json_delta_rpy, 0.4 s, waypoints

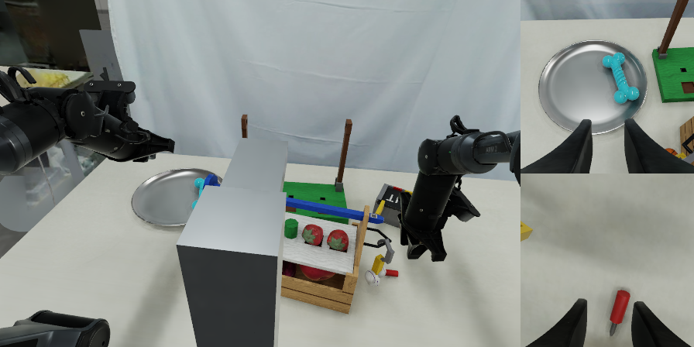R 340 -229 72, 5 -1 -100, -97 -23 -5, 29. L 289 293 267, 74 4 -67, 5 -100 0, 22. Camera -176 -22 566, 81 17 -56, 20 -98 0

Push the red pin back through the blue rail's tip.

{"right": {"position": {"x": -13.1, "y": 12.6, "z": -14.1}, "rotation": {"roll": 5.6, "pitch": 4.3, "yaw": -8.2}, "grip": 0.31}}
